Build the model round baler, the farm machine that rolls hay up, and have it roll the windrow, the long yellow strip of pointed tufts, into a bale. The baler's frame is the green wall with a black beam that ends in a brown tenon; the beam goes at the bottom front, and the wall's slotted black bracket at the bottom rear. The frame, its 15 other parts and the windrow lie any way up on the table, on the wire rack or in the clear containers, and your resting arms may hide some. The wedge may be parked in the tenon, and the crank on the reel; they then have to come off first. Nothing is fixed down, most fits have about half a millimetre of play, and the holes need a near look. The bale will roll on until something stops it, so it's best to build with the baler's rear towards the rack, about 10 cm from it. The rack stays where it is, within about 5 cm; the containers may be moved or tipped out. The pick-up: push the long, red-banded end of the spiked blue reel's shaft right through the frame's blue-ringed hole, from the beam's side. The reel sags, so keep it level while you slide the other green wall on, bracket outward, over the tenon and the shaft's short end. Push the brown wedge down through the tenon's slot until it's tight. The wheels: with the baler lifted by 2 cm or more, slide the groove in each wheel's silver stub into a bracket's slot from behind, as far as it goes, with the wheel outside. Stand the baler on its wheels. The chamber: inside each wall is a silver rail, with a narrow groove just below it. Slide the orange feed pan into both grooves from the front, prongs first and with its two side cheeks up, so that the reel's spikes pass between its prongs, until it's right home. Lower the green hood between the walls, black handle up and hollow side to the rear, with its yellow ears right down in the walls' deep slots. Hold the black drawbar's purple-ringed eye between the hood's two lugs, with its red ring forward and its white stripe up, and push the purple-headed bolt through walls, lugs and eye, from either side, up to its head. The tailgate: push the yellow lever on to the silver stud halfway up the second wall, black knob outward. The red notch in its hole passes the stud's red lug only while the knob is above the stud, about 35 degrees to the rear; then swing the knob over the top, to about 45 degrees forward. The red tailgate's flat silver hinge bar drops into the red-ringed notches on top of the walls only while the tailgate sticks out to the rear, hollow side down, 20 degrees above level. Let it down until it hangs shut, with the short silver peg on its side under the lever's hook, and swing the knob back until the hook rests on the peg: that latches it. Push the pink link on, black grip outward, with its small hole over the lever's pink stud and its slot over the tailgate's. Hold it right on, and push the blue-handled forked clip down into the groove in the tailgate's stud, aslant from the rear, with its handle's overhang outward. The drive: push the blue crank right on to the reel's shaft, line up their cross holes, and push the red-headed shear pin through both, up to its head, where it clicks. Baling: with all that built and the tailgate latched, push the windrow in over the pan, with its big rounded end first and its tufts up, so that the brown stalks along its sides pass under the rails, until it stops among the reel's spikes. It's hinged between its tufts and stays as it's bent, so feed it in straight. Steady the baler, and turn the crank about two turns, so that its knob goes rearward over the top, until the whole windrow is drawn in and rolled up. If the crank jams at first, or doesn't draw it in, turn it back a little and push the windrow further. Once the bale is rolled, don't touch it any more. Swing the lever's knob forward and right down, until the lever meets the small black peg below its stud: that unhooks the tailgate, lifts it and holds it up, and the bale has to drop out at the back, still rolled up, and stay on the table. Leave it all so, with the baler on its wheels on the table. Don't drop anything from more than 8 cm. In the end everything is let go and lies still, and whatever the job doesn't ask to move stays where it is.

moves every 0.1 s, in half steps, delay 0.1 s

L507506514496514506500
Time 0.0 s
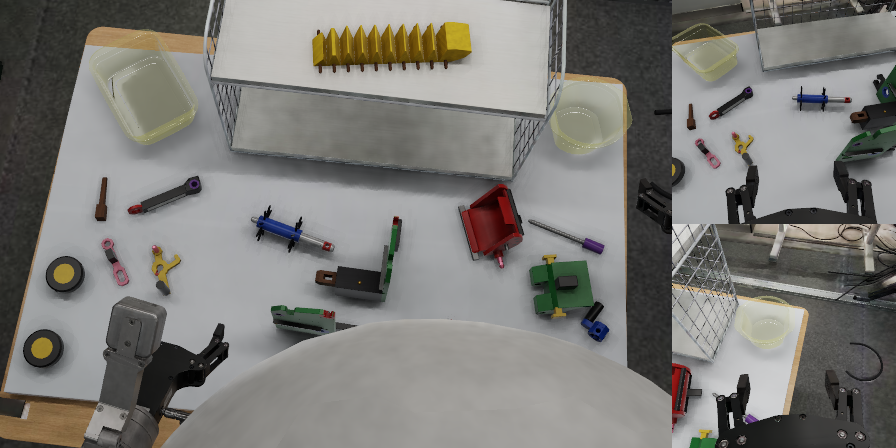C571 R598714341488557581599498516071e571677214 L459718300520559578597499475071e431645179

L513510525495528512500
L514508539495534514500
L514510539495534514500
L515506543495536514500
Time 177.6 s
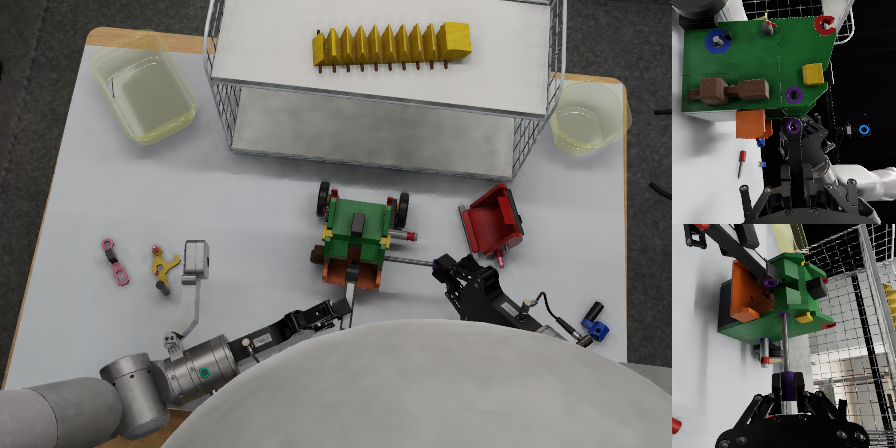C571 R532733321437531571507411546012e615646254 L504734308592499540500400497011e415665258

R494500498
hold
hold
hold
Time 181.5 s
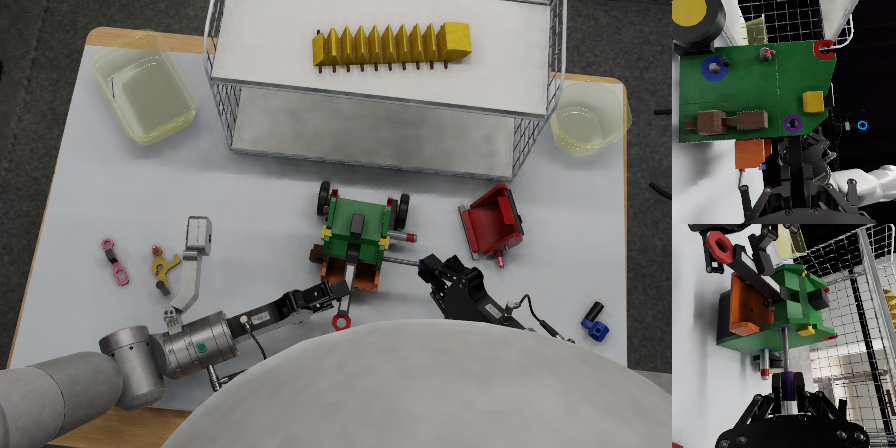C571 R528733321438531572509411545012e613648255 L504733313593498536500400495011e418665261

R494498498
R496498498
R496498498
hold
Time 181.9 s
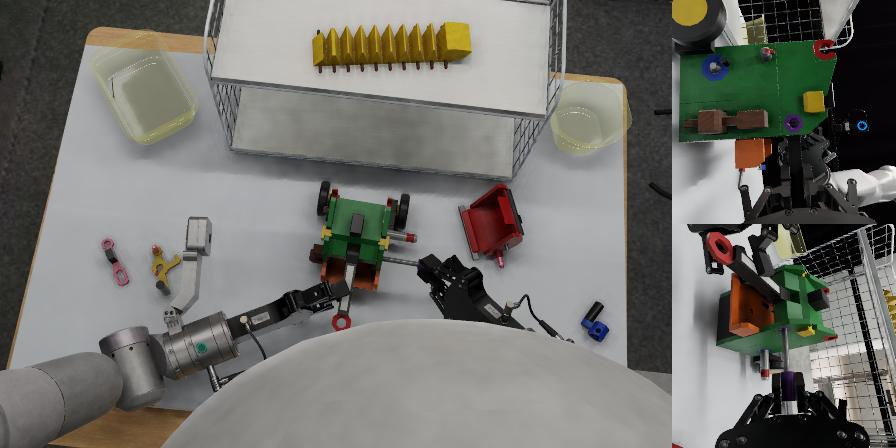C571 R528733321438530572509411545012e613648255 L504733313593498536499400495011e418665261

R496500498 L500502500
R494500498500500502490 L498502502500504500490
R494500498 L498502500
L498502500
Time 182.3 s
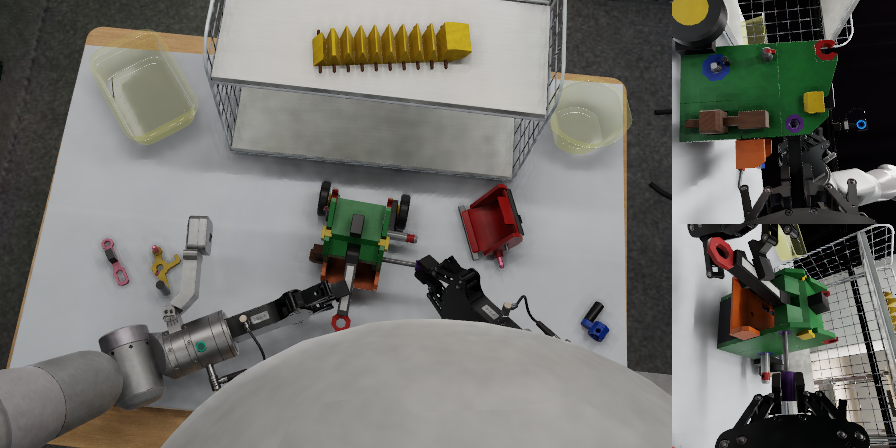C571 R527733321438530572510411545012e612649255 L504733313594498535499400496011e418665261

L498502498
L498500496
R504500502 L500500498
R504500502 L500500500
R504500502
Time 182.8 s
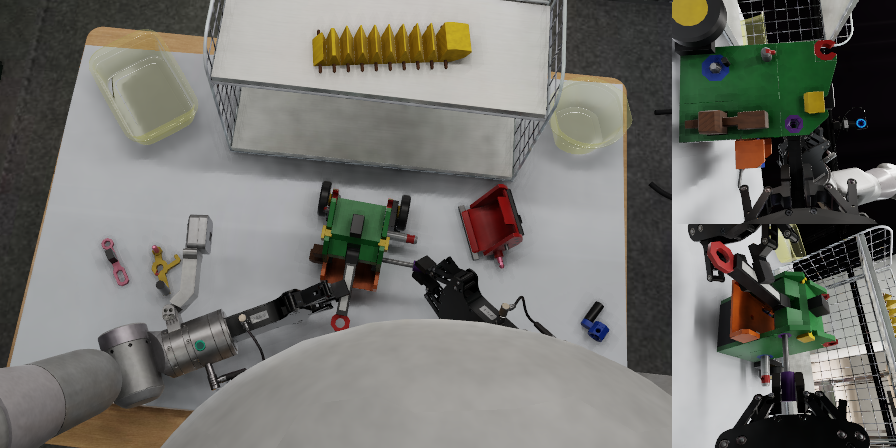C571 R526733321437530572510412546012e612649255 L504733313594498534499400496011e418665262

R504502502 L498502500e499504490
Le499504490
hold
hold
hold
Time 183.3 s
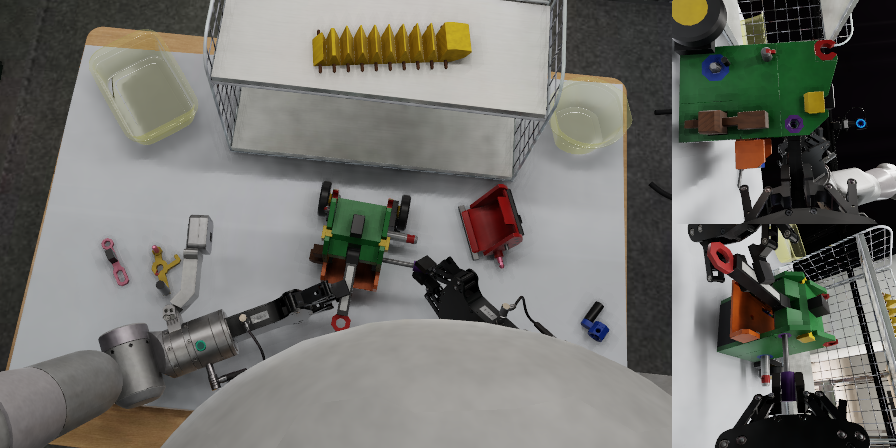C571 R526733321437530572510412545012e612649255 L504733313594497534499400496011e418666261

hold
R502500500500500500514 L500500500500500500514
R500502500 L500500502498500500508
R512502497 L490500499500500500505
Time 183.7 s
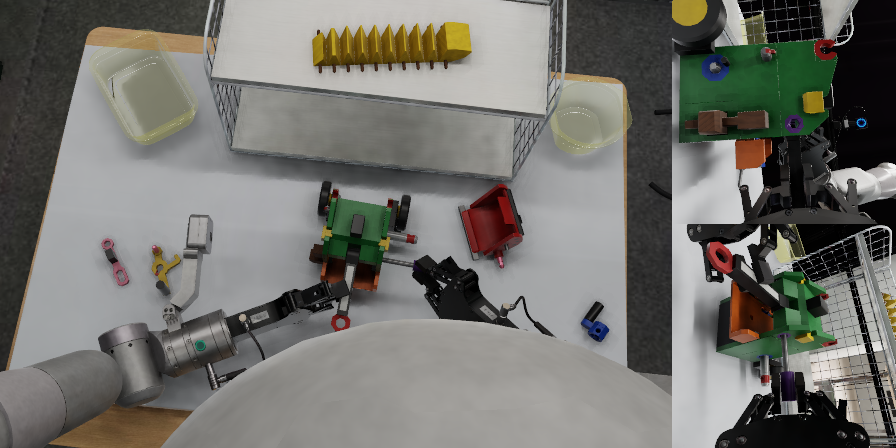C571 R526733321437529572510411545017e612649255 L504733313594498534499400496016e418666261

R524502493500500498493 L480498495
R536502492500500498491 L467500490
R537502490500500500493 L459502486
R524504497500500500483 L473502490
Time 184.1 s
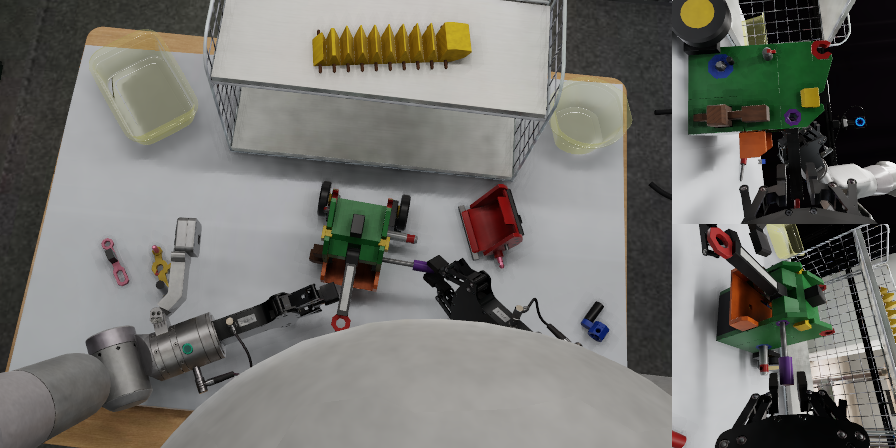C571 R530733320437529572511411545016e614648254 L499733312594497534499400495019e416665260

R512508499498500498484 L490502497
R502506502498500498493 Le499504488
R498504502 Le499504488
R498504504
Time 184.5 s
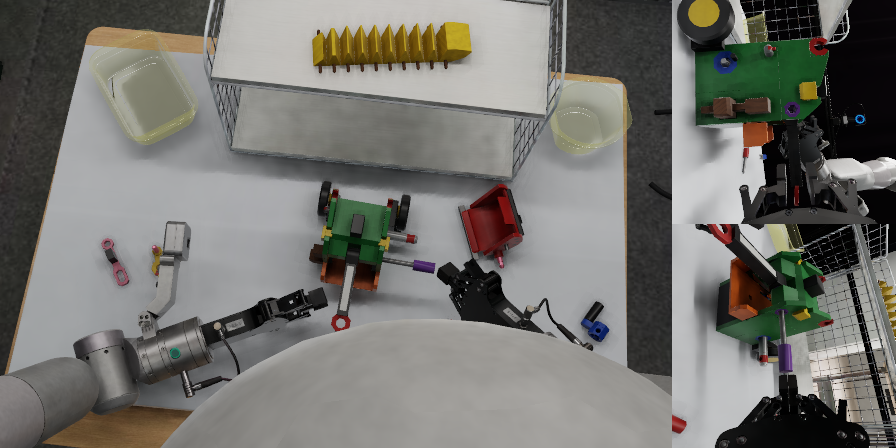C571 R533733320438529572510411545000e615647253 L497733311594498534499400495019e415665258

R498506504
R498504506
R498504504
R494502504
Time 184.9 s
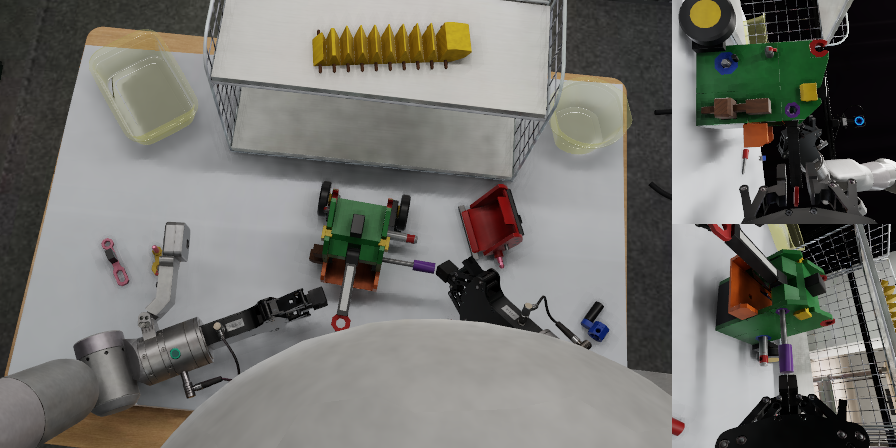C571 R532734321438530572510411545000e614647254 L497733311594497534499400495019e415665258

R490502503
R484502503
R480502503
R476502503
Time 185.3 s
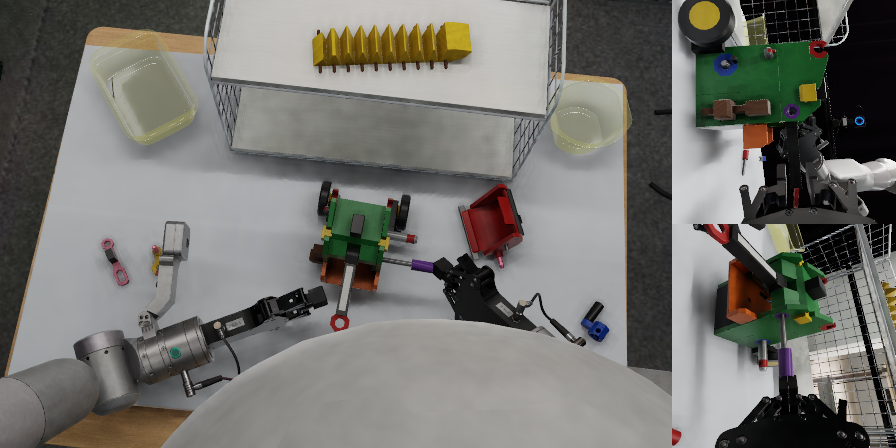C571 R530734322438530572510411545000e613648254 L497733311594498534499400495019e415665258

R476502501
R474502502
R474504502 Le501504488
R476502501 Le501504488
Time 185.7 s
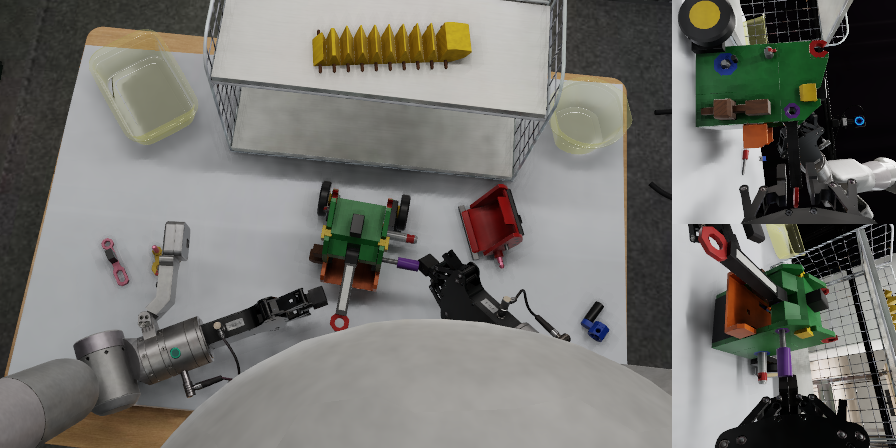C571 R526734323438530572510411545000e611649255 L497733311594498534499400495019e415665258

R480504501
R482504501e494510494
R484504499e496510492
R498504496
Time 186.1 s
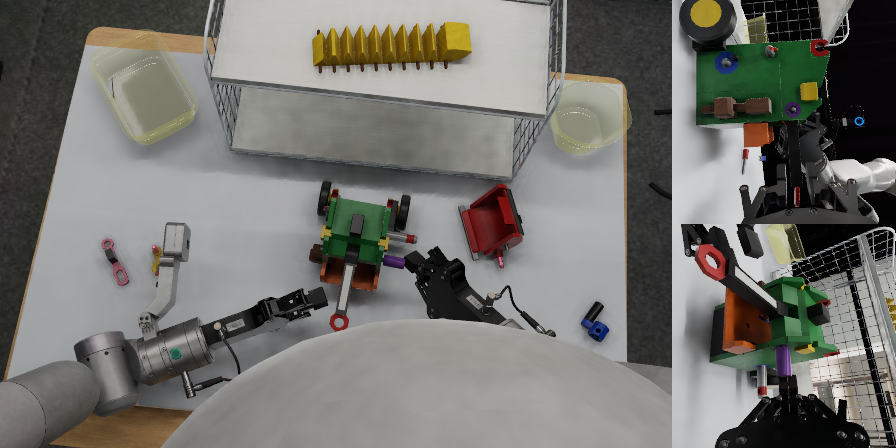C571 R522734324438529572510411545000e610651256 L497733311594498534499400496019e415666256

R506504494
R512502493
R516502493
R514502493
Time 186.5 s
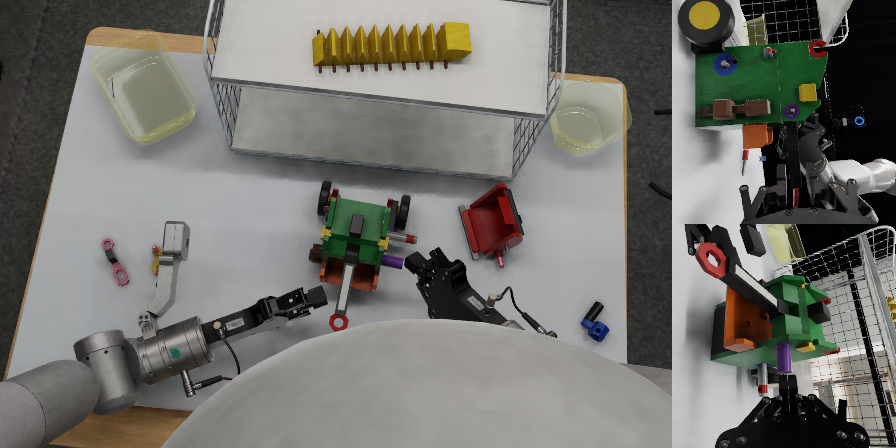C571 R523734324438530572510411545000e610651255 L497733311594497534499400495019e415666256

R510502493
R506502496
R502502496
R500502496
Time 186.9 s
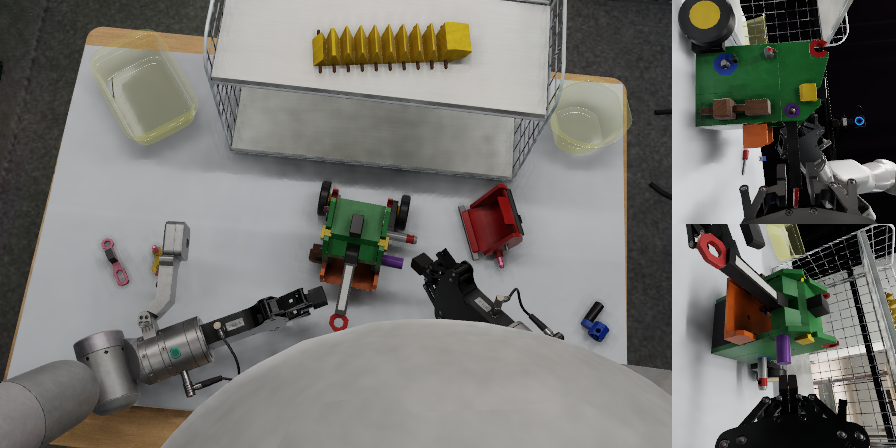C571 R525734323438530572510411545000e611650255 L497733311594498534499400495019e415666256

R500502496
R502502496
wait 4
R494482502490500499500 L480502499509504510500
R490462507480502499500 L460504500517506521500
R489440517474506500514 L442500505524508527500
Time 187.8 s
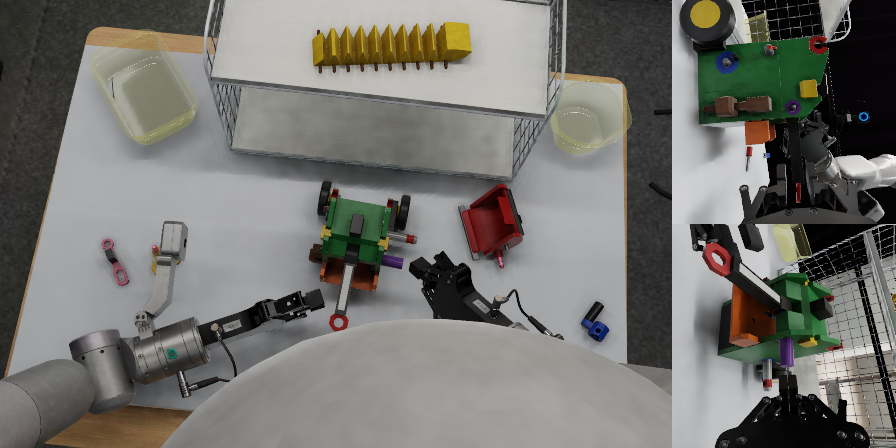C571 R524733322438535570509414551000e613648255 L494734311595501533504400492019e413664256

R489436521470508498509 L442498503526510527500
R485436521470506498518 L436498504526510527500
R487442521470504498512 L434496502524510527500
R485450521468506498520 L432496502524510529500
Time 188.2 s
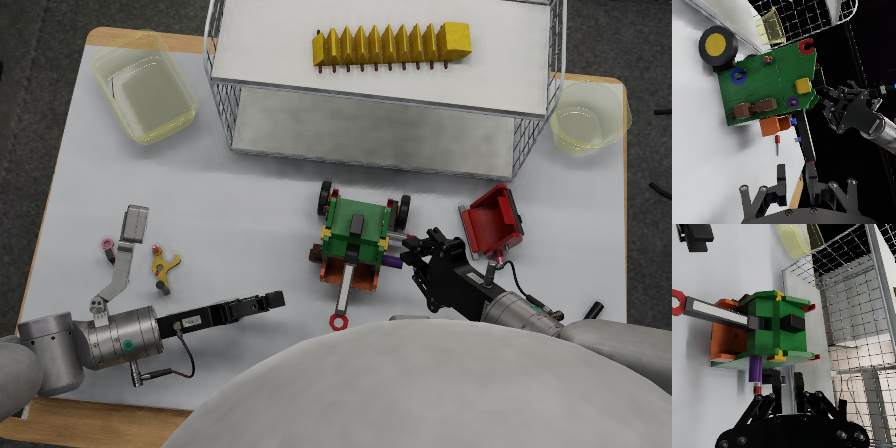C571 R521723324441552562510429569014e618639256 L482735311595515527522406474019e404657257

R485454521468506498513 L432496502524510527500e459460484
R483462519470504498514e497488516 L432496502524510527505e463462482
R483468521470504498509e491494521 L430496502526506527505
R479478515468506500506 L432494500526508527505
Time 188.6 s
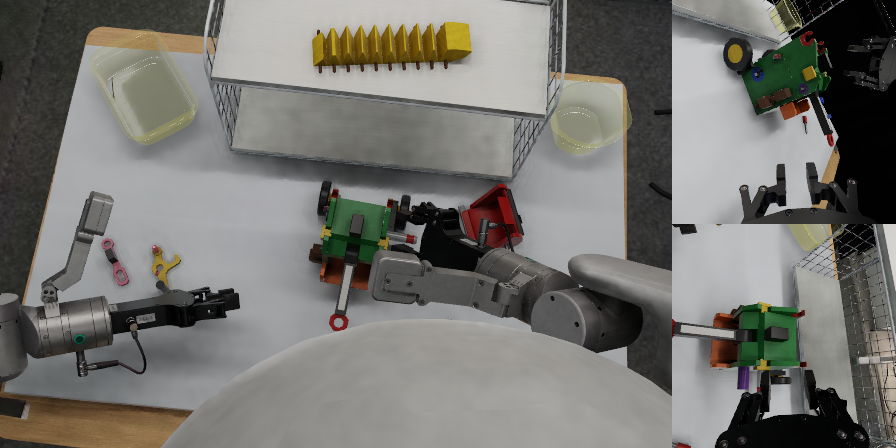C571 R519716326445568549512448585034e619635260 L468735311592530524538418456021e396649255

R477482517468506498500 L434496498524510527500
R481492517468506498500 L436496502524510527500
R479494519468504498500 L438498502524510527500
R481504515468504498500 L442498501524510527500
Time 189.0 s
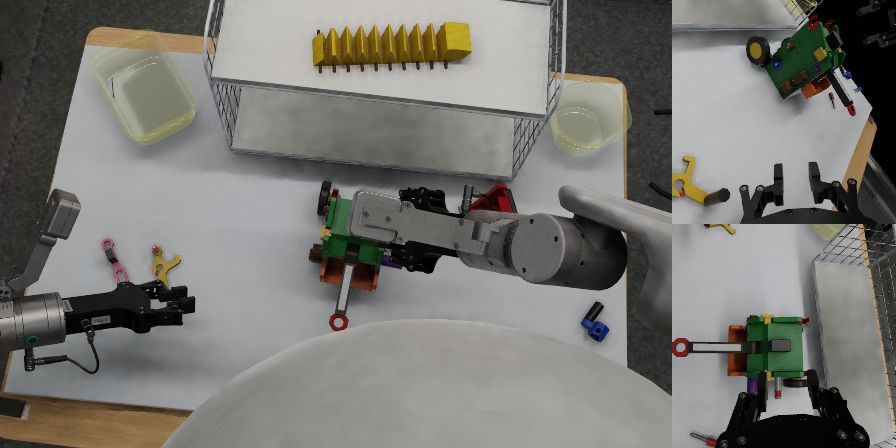C571 R516715328448579532515471595037e614634266 L455735310587544524549436441024e390640253

R477506517468506498500 L446498503524510527500
R479516513468506498500 L452500505524510527500
R477518511470504498500 L460500504521508525500
R484512509480504499500 L478498501513506513500
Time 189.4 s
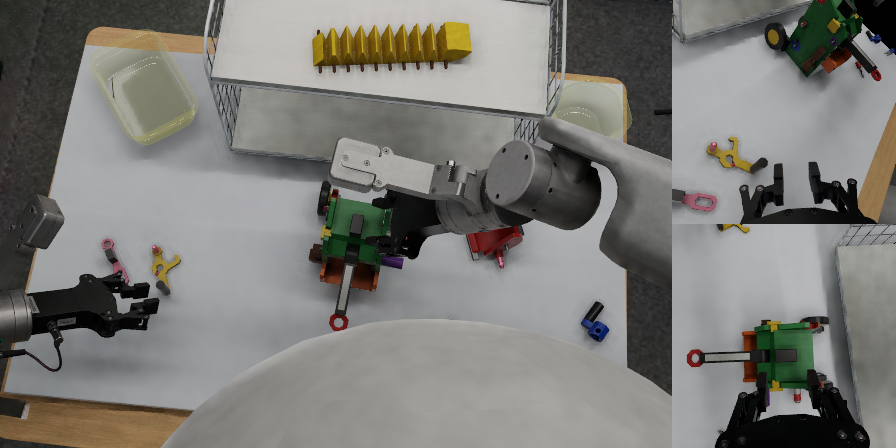C571 R512718329450586514518494598037e607635274 L444736311578556527555458428024e386633251

R490502507494502500500e486510507 L482500501515506513500
L480504503519508519500
L484500501513506515500
L490502501513506515500
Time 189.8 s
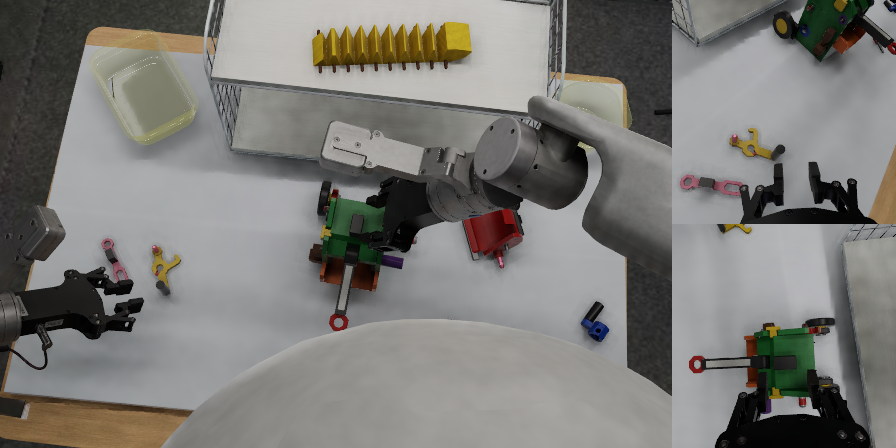C571 R511719330451586510519499598037e604636276 L439737312572562530556473421024e385630250

L492506504517506519500
L496504504515506515500
L502504502513506513500
L504506504515506515500
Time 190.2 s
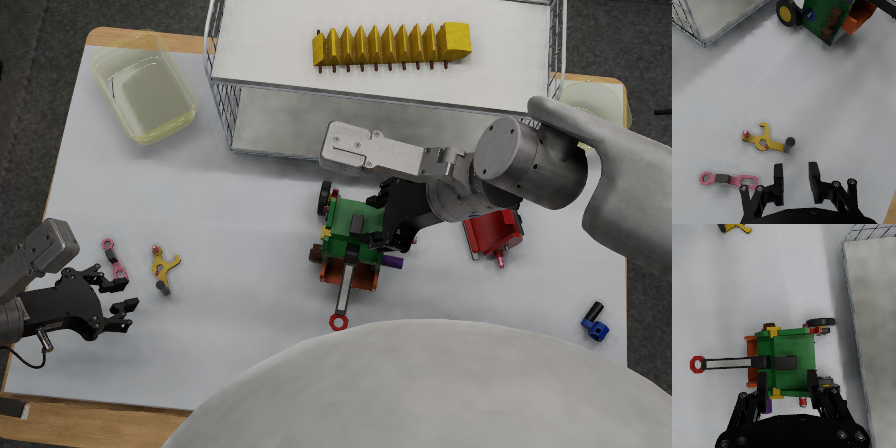C571 R511719330451586510519500598037e604636276 L437739313565568534555489417024e384627249

L506506504515508515500
L506506500509506510500
L504502498
hold
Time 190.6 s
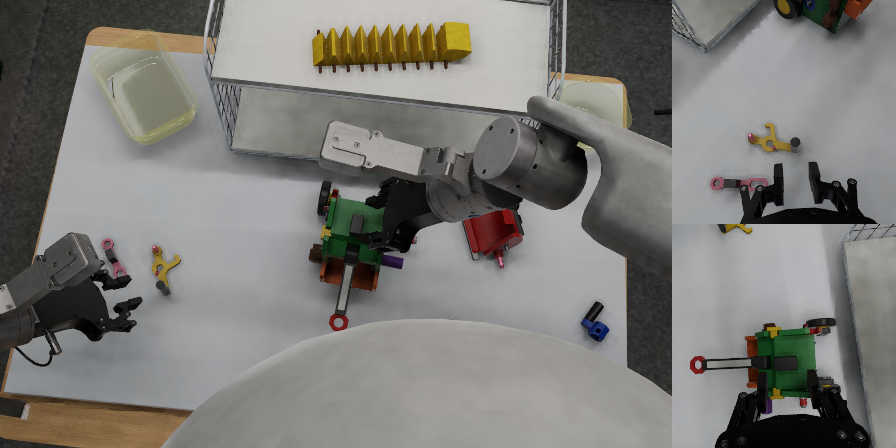C571 R511719330451586510519500598037e603636276 L438740314561570537552500415024e383627249

hold
hold
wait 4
R496510502 L506508506
R490518503 L515516509
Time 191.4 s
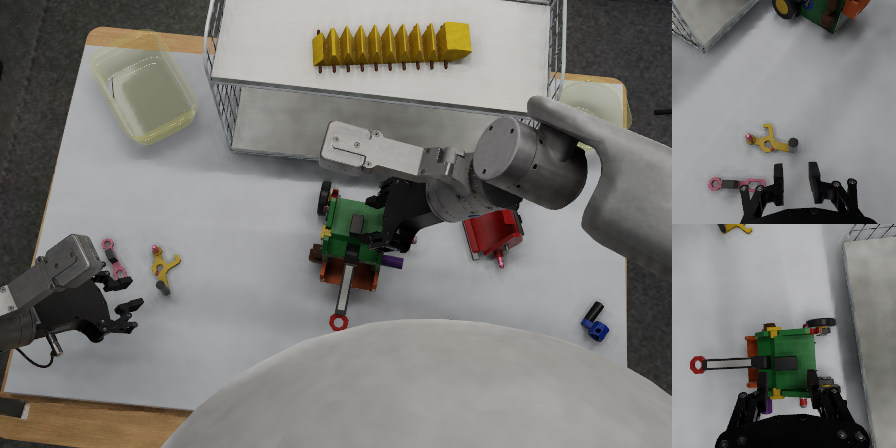C571 R511719330451586510519500598037e603636276 L438740313561570537552500414024e384628249

R484524501 L525528515
R484528501 L529534518
R486524501 L529532518
R490520501 L525528517
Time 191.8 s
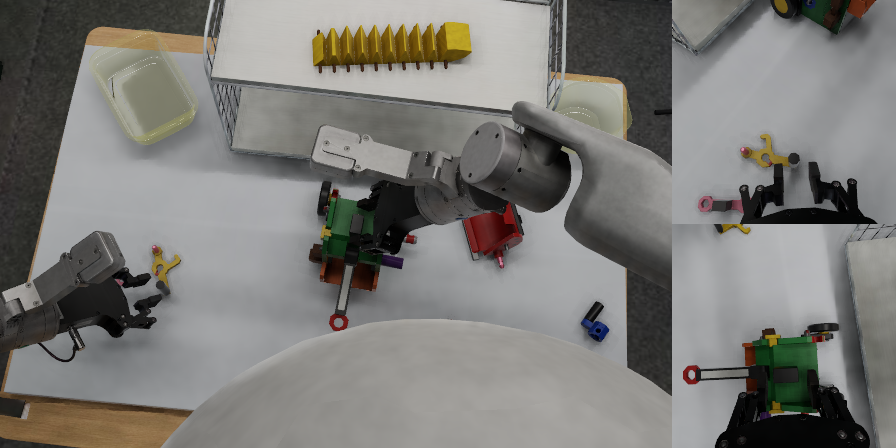C571 R508723331450586510519500598037e600638277 L443745316561570537552500414024e386633251

R494510500502498500472 L517522513
R498504500502500500472 L513516509
R500502500500500500481 L504508506500498502476
R500502500500500500487 L500504502500498502476
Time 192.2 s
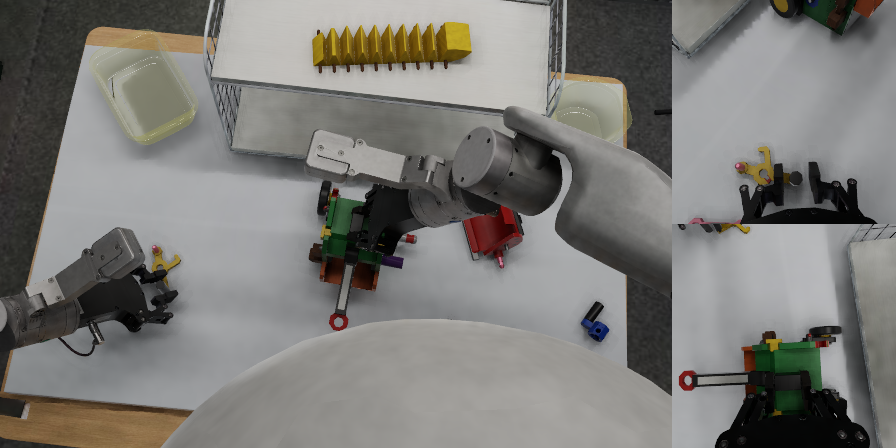C571 R507725331451586510519500598024e599639278 L447749318561570537552500415019e388637253

R500500500500500500487 L500500500500500500486
R500500500500500500487 L500500500500500500491
L500500500500500500491
L500500500500500500491
L500492500
L500482500
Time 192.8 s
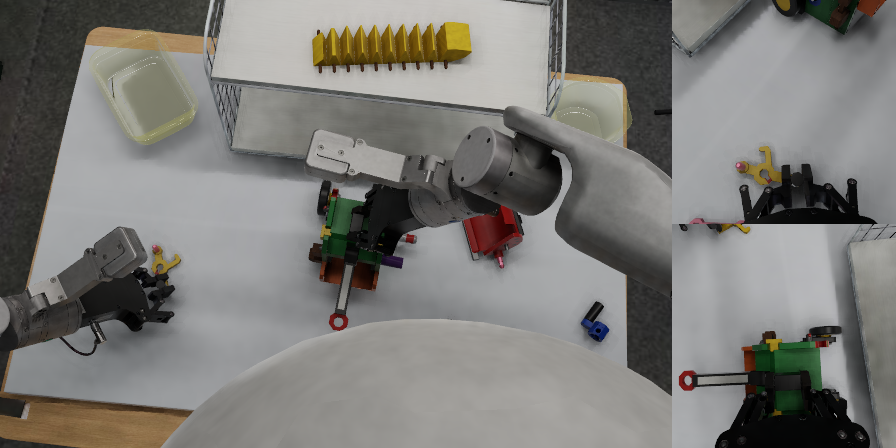C571 R507725331450586510519500598024e599639278 L447749318560570538552501415010e388637253

L498476500
L498476504
L500478504
L500482504
